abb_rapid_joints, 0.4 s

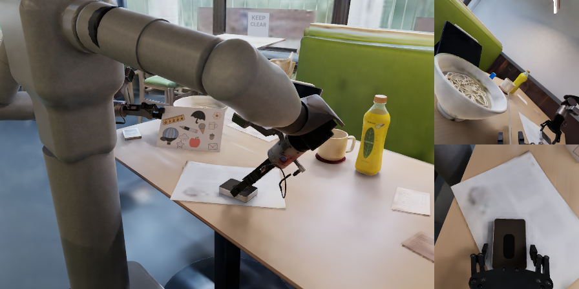R joints 50 78 -82 -87 29 -21 65, 293 -300 33, -13 63 -76, 98 21 1, 71. L joints 27 20 -11 -100 -46 24 -56, 346 175 94, 63 -78 -1, -57 -46 68, 26. Camera -290 -893 511, 58 70 -40, 77 -64 0
T_ROB_R: MoveAbsJ [49.8,78.3,-81.7,-87.2,28.8,-20.8,64.9], vmax, fine, tool0;
T_ROB_R: g_MoveTo 70.6;
T_ROB_L: MoveAbsJ [26.6,20.0,-11.3,-100.1,-45.7,24.2,-56.3], vmax, fine, tool0;
T_ROB_L: g_MoveTo 25.6;

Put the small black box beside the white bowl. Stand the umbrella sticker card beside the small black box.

T_ROB_R: MoveAbsJ [49.1,77.3,-82.2,-86.7,28.1,-20.8,63.7], vmax, fine, tool0;
T_ROB_R: g_MoveTo 44.3;
T_ROB_L: MoveAbsJ [25.0,19.9,-9.1,-100.3,-45.9,24.1,-53.9], vmax, fine, tool0;
T_ROB_L: g_MoveTo 0.0;
